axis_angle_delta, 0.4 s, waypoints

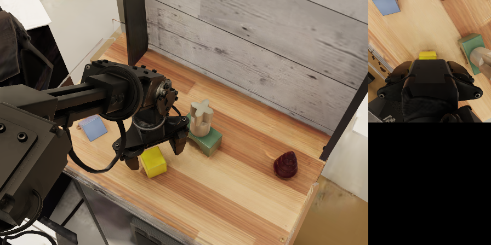R 231 30 48, 2 0 -100, 80 -60 2, 51. Camera 8 -148 603, 44 26 -86, 51 -86 0

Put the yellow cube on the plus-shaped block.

position: -0.2 0.3 -2.4; rotation: 0.00 0.99 0.14 1.0; gripper: 3.2
